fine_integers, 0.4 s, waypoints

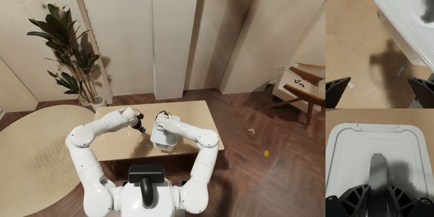R 554 -107 198, 47 -15 -87, -23 -97 4, 24. L 526 104 216, 27 -21 -94, -73 -68 -6, 85. Camera -129 -52 1206, 65 -2 -76, -1 -100 2
55390,-10658,19764,29268,-3186,7691,2428,52618,10440,21647,27601,-12171,5183,8470

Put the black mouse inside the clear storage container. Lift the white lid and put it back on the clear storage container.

55008,-10509,20357,29315,-3185,7776,4594,52624,10431,21662,27594,-12171,5171,8540
